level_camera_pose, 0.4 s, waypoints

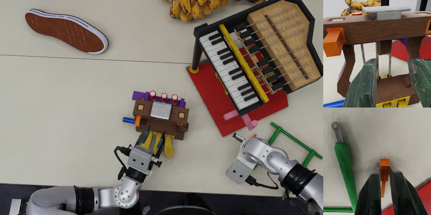R 241 918 167, 10 98 15, -83 0 56, 9. L -12 804 198, 42 1 91, 91 1 -42, 33. Camera 933, 0 95 31, 100 0 0
R560729292510598515417500556009 L497701299542501591591501458033

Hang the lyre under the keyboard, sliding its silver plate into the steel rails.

R557722290504599517417494555000 L497701302526500597597500474034
